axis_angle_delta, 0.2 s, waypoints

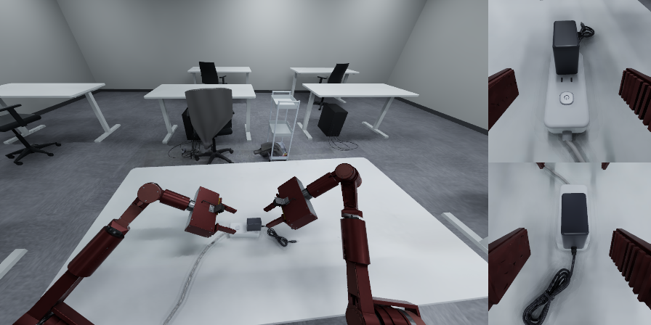R 589 -96 109, -3 70 -72, 100 4 -1, 60. L 587 40 86, 1 -85 -53, -100 -1 -1, 79. Base. Camera 218 1 639, 80 -1 -60, 0 -100 1

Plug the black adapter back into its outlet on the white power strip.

right position: 0.0 -0.2 0.2; rotation: 0.02 -0.66 -0.75 0.5; gripper: 6.0
left position: 0.2 0.6 1.0; rotation: 0.62 0.72 0.32 0.5; gripper: 7.8
base: 0.0 0.0 0.0
